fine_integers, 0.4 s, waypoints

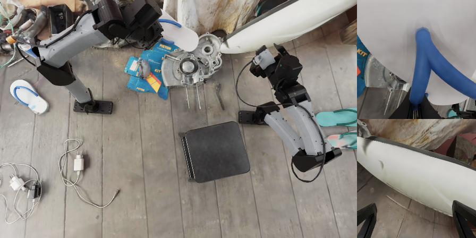R 242 -376 212, 91 13 -39, 38 -61 70, 97. L 230 74 302, 49 -36 -79, 43 -69 58, 5. Camera -204 -29 890, 19 1 -98, 7 -100 0
24175,-37565,21166,20490,11194,14514,9712,23038,7414,30197,24412,7924,5100,547

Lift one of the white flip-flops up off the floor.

20483,-28920,24302,15874,15097,17939,9796,22708,-1626,30168,23035,7267,7314,0
